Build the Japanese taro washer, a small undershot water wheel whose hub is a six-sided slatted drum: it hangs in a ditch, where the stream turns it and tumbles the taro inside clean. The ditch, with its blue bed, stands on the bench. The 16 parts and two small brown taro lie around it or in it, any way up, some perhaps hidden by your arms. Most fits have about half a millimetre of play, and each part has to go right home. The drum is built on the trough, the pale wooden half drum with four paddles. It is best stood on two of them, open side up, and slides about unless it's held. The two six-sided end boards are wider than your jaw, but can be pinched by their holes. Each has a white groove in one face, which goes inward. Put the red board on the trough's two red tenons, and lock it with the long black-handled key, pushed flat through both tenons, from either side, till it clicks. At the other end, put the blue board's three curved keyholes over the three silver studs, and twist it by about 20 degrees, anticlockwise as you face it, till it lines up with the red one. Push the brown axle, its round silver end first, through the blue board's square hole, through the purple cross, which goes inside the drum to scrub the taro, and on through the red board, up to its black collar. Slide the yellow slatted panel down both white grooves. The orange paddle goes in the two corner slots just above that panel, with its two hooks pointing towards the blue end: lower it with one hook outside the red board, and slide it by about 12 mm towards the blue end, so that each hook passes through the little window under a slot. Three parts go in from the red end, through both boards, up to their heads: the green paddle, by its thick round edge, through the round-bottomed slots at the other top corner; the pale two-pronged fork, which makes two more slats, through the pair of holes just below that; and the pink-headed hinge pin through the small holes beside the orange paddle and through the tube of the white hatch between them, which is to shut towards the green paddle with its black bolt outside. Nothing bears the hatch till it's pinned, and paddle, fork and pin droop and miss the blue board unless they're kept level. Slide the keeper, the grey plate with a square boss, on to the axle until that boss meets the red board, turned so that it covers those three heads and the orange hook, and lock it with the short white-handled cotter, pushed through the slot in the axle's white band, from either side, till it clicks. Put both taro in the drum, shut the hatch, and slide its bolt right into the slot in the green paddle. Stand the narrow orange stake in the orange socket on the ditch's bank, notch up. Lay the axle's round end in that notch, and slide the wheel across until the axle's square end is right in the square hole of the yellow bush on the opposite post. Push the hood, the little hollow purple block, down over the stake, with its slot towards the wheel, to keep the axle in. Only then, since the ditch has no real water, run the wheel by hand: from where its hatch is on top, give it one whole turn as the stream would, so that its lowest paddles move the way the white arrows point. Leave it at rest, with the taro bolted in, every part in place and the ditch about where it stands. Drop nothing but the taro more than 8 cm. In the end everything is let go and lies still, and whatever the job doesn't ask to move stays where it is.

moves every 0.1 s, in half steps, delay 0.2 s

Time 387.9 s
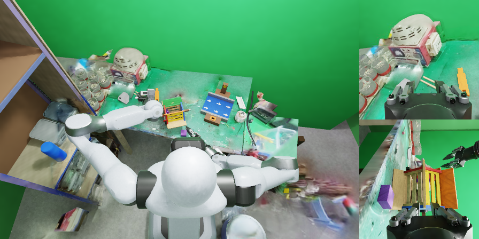C561 R519789393437500578500400500024e637737310 L449765441466558574593530520042e401697343

L508554526495466482500e559510544
L506550528497466484500
Re501508486 L504552526495466484500
Re501508484 L506554524495466482500
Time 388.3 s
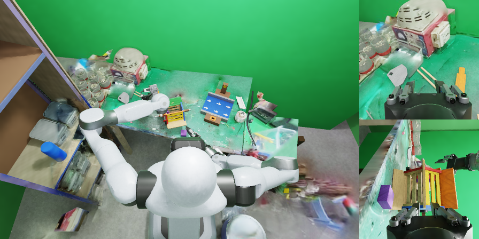C561 R519789393437500578500400500024e637738310 L451775446458566562589519541042e412700352

L506554526497464482500e560514532
L506556524495464482500e562510532
L506550528495466484500
L504550526497466482500
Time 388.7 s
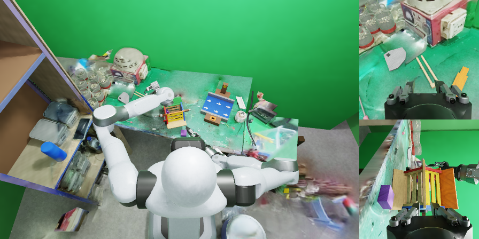C561 R519789393437500578500400500024e637738308 L454788451453575547577509563042e425706359

L505548522497470484500
L503534516497480490500e543506513
L505528512497482490500e539500512
Re501506486 L501522514499484492500
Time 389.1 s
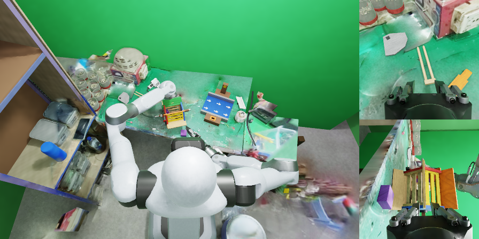C561 R519789393437500578500400500024e637739308 L455797454453581536564503577042e435710363

Re501508486 L501520512500486494500
L502522506498488494500
L504520506498490494500
L502512504500494496500
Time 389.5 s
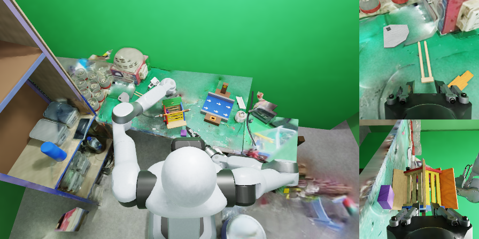C561 R519789393437500578500400500024e637739307 L456800457453583531556501583042e441711364

L504512504500494496500
L506514506500492494500
L506518506498490494500
L502514502498494496500
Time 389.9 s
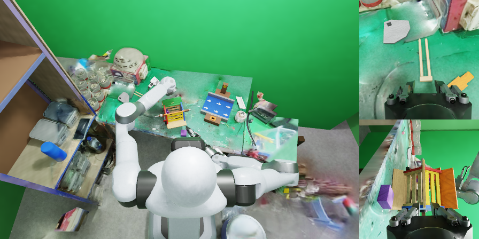C561 R519789393437500578500400500024e637739306 L456802458454584528552500585042e445712365

L502508500
Re499506490 L502504500
Re499506490 L500504500
L502504500
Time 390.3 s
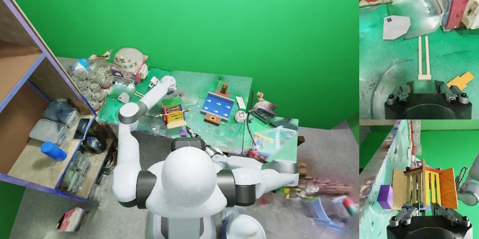C561 R519789393437500578500400500024e637740306 L456803458454585526550500586042e447713365

L502504500
hold
hold
hold
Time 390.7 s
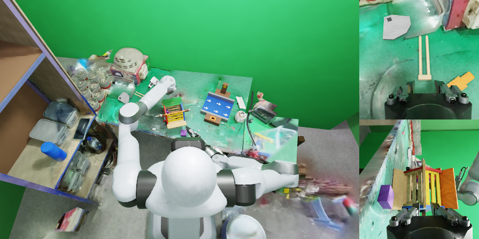C561 R519789393437500578500400500024e637740305 L456804458455585526550500587042e447713365

hold
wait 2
R489500515
R480500527500498502500
R485496523
